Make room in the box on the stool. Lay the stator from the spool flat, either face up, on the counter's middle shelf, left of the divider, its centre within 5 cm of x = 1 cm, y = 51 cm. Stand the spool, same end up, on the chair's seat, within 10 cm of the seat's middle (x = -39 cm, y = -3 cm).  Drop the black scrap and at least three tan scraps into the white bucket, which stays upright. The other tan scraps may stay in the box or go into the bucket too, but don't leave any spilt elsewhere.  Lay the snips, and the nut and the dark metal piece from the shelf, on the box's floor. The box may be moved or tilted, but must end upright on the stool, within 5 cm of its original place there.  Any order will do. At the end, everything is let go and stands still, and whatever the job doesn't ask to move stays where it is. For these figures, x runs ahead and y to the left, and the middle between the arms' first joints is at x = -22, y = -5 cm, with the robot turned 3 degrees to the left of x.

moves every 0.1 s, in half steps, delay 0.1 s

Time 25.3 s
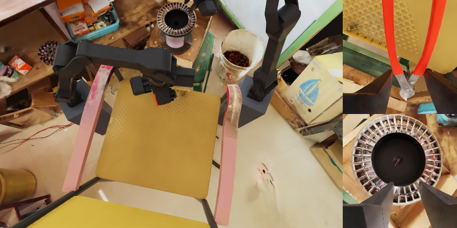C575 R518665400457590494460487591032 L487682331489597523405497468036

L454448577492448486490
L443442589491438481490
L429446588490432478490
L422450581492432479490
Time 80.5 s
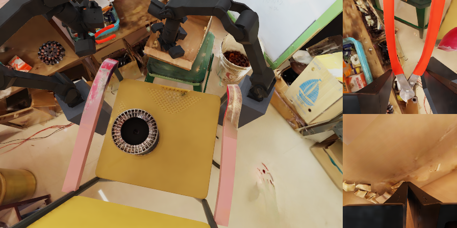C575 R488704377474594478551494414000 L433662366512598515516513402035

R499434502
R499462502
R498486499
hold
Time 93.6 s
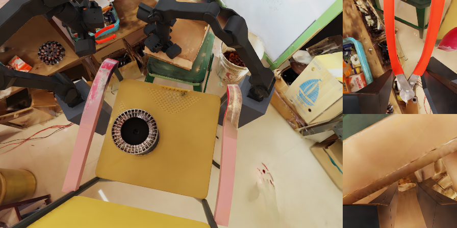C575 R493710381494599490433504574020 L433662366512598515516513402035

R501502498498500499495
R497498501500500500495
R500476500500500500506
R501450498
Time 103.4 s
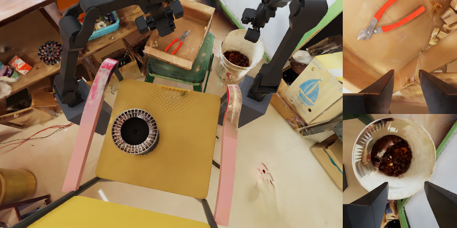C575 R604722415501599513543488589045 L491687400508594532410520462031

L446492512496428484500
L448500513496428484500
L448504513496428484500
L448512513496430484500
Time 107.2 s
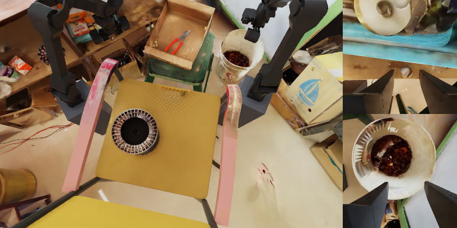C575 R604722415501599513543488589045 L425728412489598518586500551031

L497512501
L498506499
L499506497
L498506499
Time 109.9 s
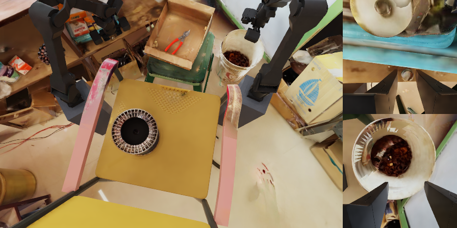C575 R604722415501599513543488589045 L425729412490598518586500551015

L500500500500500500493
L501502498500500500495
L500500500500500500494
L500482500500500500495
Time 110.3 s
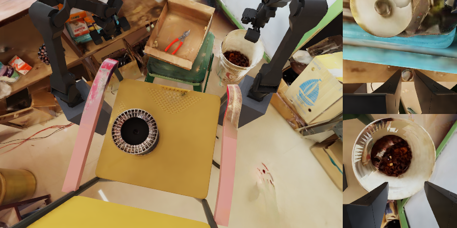C575 R604722415501599513543488589045 L425729412490598518586500551013

L500464500500500500495
L500454500500500500506
L502456501
L500474500
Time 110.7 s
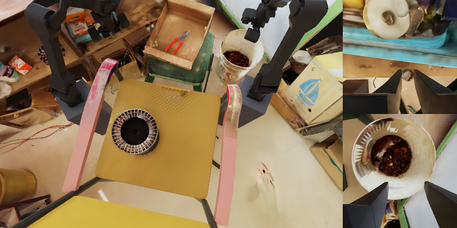C575 R604722415501599513543488589045 L425721412489598518586500551012

L502490501
hold
hold
L515490498501512503500
L531482495500524504500
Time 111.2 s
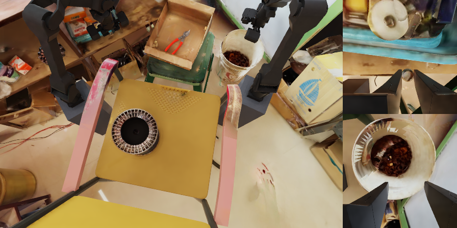C575 R604722415501599513543488589045 L426720412489598518587500549012

L553468492500542507500
L564458489499554509500
L558460492498548508500
L543468495499536506500
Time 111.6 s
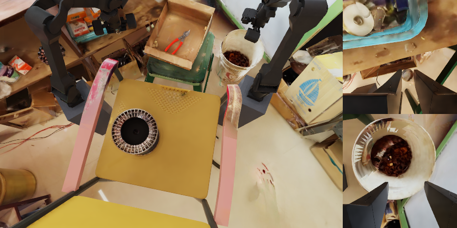C575 R604722415501599513543488589045 L437713410491598520598506518012

L535470500500532504500
L538470499497534505500
L554458499494548506500
L566450499494560506500
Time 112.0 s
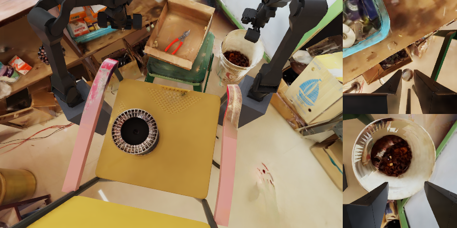C575 R604722415501599513543488589045 L444707411492598520600509498012

L575446498496568507500
L575446495495570509500
L575448495495570509500
L575450495495570509500
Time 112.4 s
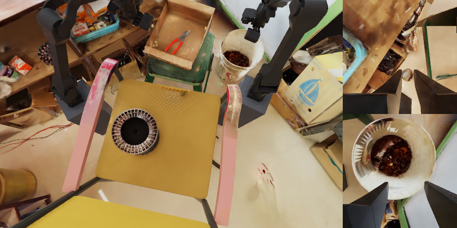C575 R604722415501599513543488589045 L461696410496598518584513447012

L573454494498570508500
L574456493498570508500
L572464489499570506500
L572470489500570504500
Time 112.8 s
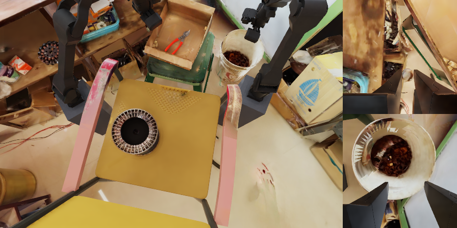C575 R604722415501599513543488589045 L476687409500599516549514414012

L570484483502570504500
L570498481504570505500
L563518479503566502500
L556534480504560500500
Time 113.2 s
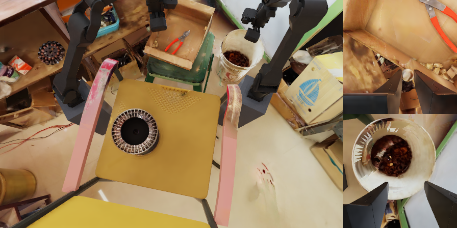C575 R604722415501599513543488589045 L489686406505599516508516402012

L538564490501538503500
L524584503497518505500
L514586508493504508500
L508574510496502507500
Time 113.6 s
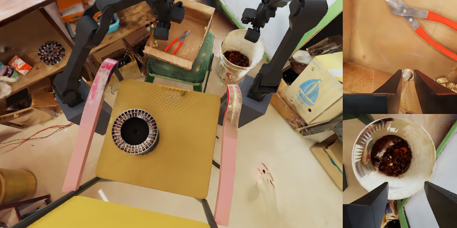C575 R604722415501599513543488589045 L496702405506599513485514402012

L505550508
L504534505
L502518504
L501514503
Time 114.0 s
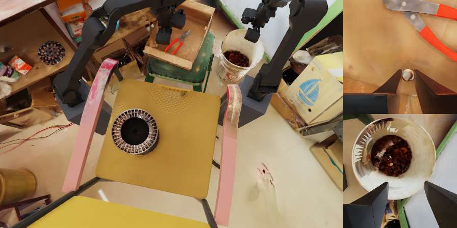C575 R604722415501599513543488589045 L497709405505599512484512402012

L500506500500500500518
L498504499500500500518
L500500500500500500510
L500500500
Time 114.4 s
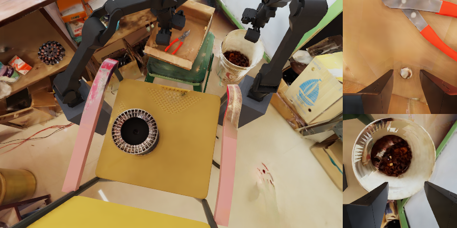C575 R604722415501599513543488589045 L497710406505599512484512402029

hold
hold
hold
hold
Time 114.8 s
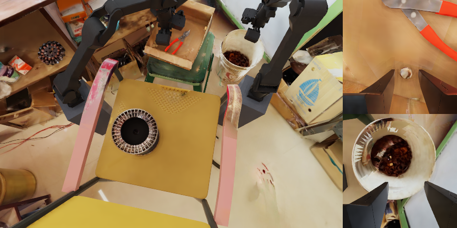C575 R604722415501599513543488589045 L497710405505599512484512402029

L496472495
L492442493
L472416481499494502495
L449406468497492505495
L416420462497488510492
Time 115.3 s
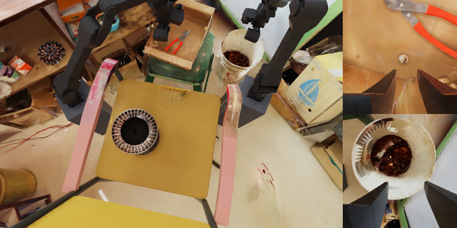C575 R604722415501599513543488589045 L492695402503599511487511402023

L390440463499484513492
L374490474498484520492
L368526484496484523494
L367554489495486525495
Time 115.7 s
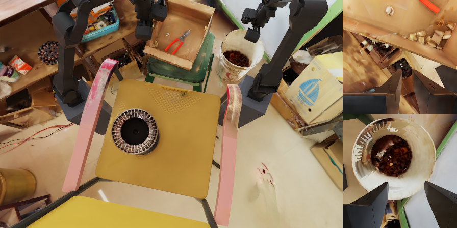C575 R604722415501599513543488589045 L468690396490599509496509400006

L371560491497486524495
L374564493498488522495
L377564492499486521500
L374566488498486520500
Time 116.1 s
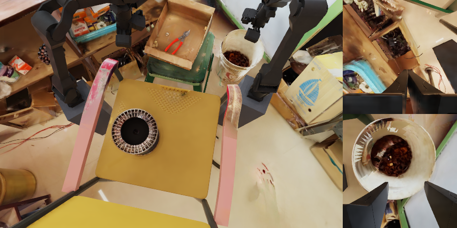C575 R604722415501599513543488589045 L442702394474596506504507400000

L374564488498488520500
L373562487498488520500
L374558488499488518500
L372550492496488514500
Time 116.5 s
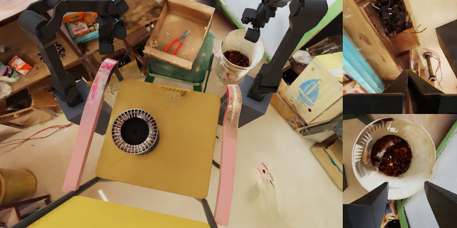C575 R604722415501599513543488589045 L419713392463593502511507401000

L372544496495488513500
L399528498497490510500
L424518499497492505500
L463508499
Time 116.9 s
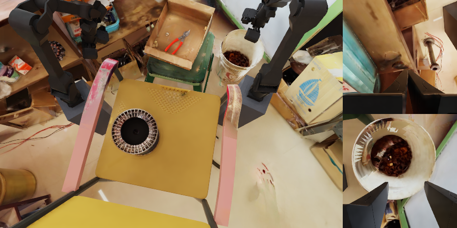C575 R604722415501599513543488589045 L395720391456590496519505402000

L487504499
hold
hold
hold
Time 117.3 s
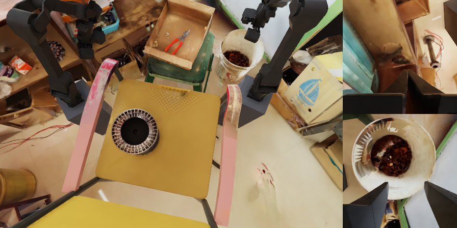C575 R604722415501599513543488589045 L394720391456590496519504402000

L489514507
L477530515
L483532513
L491526507
L496518502
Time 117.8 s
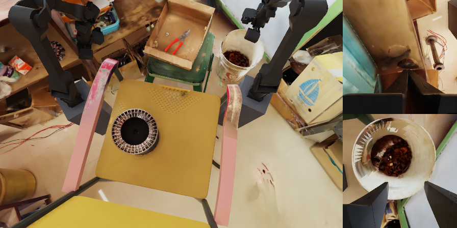C575 R604722415501599513543488589045 L391726393456590496519504402000

L497514501
L502506501
hold
hold
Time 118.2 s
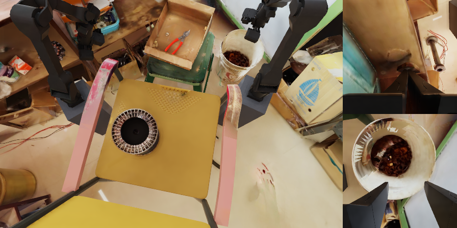C575 R604722415501599513543488589045 L390727393456590496519505402000

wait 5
L507502504
L514506508
L528504516
L539502521
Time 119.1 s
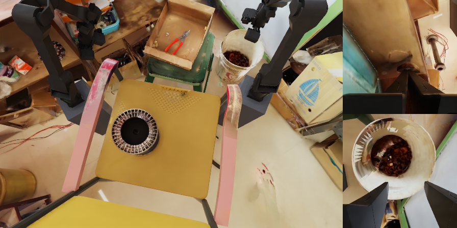C575 R604722415501599513543488589045 L392727394454589496518505402000

L500500500500500500500
L500500500
L486502489
L485502486
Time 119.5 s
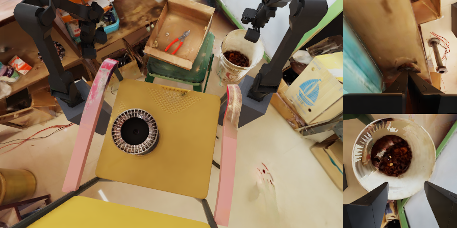C575 R604722415501599513543488589045 L393727395455589497519506402000

L486502489
L494502494
hold
L499502497
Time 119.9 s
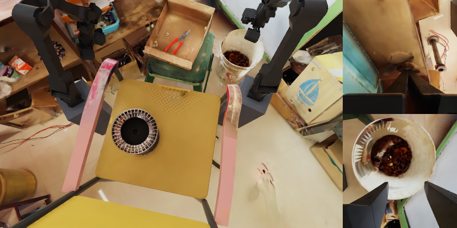C575 R604722415501599513543488589045 L391727394455589496519505402000

L499502497
L500502496
L501502498502502497500
L503504499504504493500
L504504498505506491500
L504504500507506492500
L510504503503504495500
